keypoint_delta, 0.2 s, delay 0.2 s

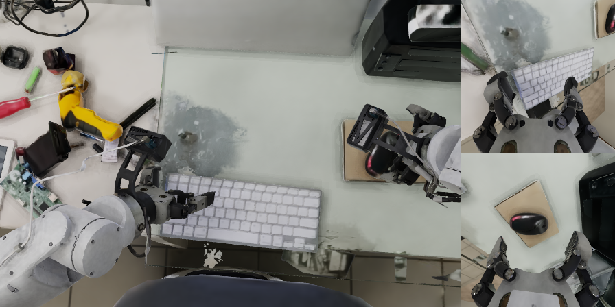R 294 841 201, -11 94 31, 45 -23 87, 120. L -80 864 129, 51 76 40, 86 -40 -33, 101. Camera 915, 0 98 22, 100 0 0

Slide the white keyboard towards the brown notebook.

R510501512466483493520526465 L497520488499495509508488515
